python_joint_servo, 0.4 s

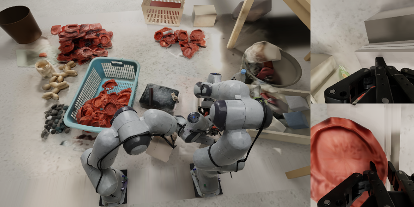R joints -7 2 -3 -141 0 116 3, 346 -371 130, -44 8 -90, 25 97 -3, 23. L joints -56 29 -17 -116 -12 173 -34, 216 -380 139, 1 -51 -86, 42 78 -46, 0. Camera -189 11 1248, 53 -2 -85, -8 -100 -3
right.servo_j([-0.130, 0.039, -0.061, -2.454, 0.006, 2.033, 0.047])
right.gripper.move(0.023)
left.servo_j([-0.970, 0.503, -0.299, -2.028, -0.209, 3.019, -0.588])
left.gripper.move(0.000)

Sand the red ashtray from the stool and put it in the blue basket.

right.servo_j([-0.138, 0.122, -0.067, -2.379, 0.040, 2.036, 0.002])
right.gripper.move(0.000)
left.servo_j([-0.973, 0.519, -0.297, -2.025, -0.207, 3.009, -0.589])
